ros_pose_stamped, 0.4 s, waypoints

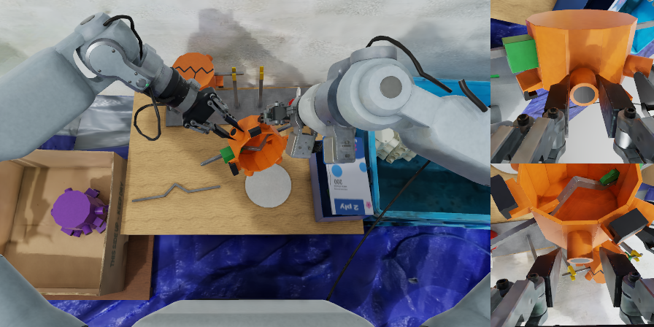R 435 -38 518, 27 44 -86, -14 90 41, 35. L 411 29 504, -25 -68 -69, 56 -68 47, 23. Camera 143 1 1184, 28 1 -96, 0 -100 -2
right_pose: {position: {x: 0.4347, y: -0.0378, z: 0.5178}, orientation: {x: -0.040, y: 0.963, z: 0.220, w: 0.149}}
right_gripper: {position: 0.0349}
left_pose: {position: {x: 0.4110, y: 0.0292, z: 0.5042}, orientation: {x: 0.888, y: 0.232, z: -0.227, w: 0.326}}
left_gripper: {position: 0.0229}

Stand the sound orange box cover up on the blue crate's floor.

right_pose: {position: {x: 0.4373, y: -0.0300, z: 0.5007}, orientation: {x: -0.039, y: 0.964, z: 0.220, w: 0.144}}
right_gripper: {position: 0.0000}
left_pose: {position: {x: 0.4110, y: 0.0292, z: 0.5041}, orientation: {x: 0.888, y: 0.232, z: -0.227, w: 0.325}}
left_gripper: {position: 0.0002}
